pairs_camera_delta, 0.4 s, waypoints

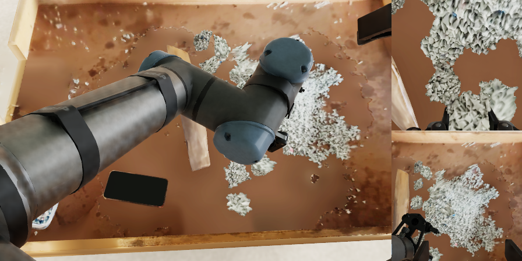R 280 -137 459, -6 -3 100, 100 -6 6, 87. L 122 38 739, -4 46 89, 95 30 -11, 43. Camera 767, 3 -46 -89

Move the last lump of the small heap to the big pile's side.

R: grip=+1 | L: position x=+85 y=+104 z=+6 rotation rx=+0.0 ry=-0.6 rz=-1.1 grip=-40
